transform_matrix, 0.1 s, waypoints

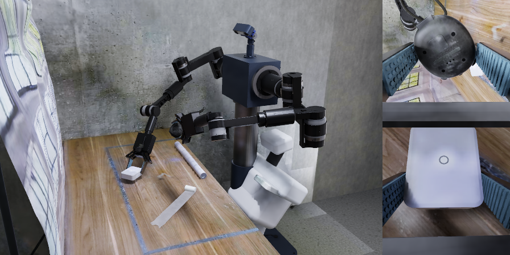R 655 35 38, 47 47 -75, 71 -71 0, 76. L 481 212 303, 18 -87 -46, -10 44 -89, 68. Camera 932 1684 880, -31 -88 -34, -94 34 0
right matrix: 0.530 0.706 0.469 0.655 0.527 -0.708 0.471 0.035 0.665 -0.002 -0.747 0.038; gripper: 0.076
left matrix: -0.978 -0.105 0.181 0.481 -0.209 0.444 -0.871 0.212 0.011 -0.890 -0.456 0.303; gripper: 0.068

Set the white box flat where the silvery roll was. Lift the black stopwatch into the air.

right matrix: 0.540 0.682 0.493 0.656 0.498 -0.731 0.467 0.065 0.679 -0.007 -0.734 0.044; gripper: 0.069
left matrix: -0.978 -0.104 0.181 0.481 -0.208 0.445 -0.871 0.213 0.010 -0.890 -0.456 0.303; gripper: 0.061
